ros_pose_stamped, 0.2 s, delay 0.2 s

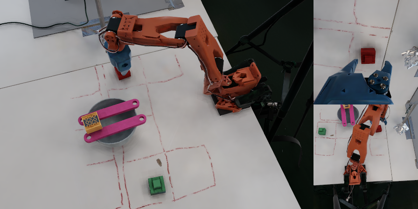R 215 -128 43, -1 -4 -100, 10 -99 4, 50. Camera 256 298 659, -13 -44 -89, -96 29 0
pose: {position: {x: 0.2153, y: -0.1276, z: 0.0429}, orientation: {x: 0.998, y: 0.052, z: -0.005, w: 0.022}}
gripper: {position: 0.0495}

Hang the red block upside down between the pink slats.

pose: {position: {x: 0.2142, y: -0.1278, z: 0.0265}, orientation: {x: 0.998, y: 0.052, z: -0.006, w: 0.021}}
gripper: {position: 0.0497}
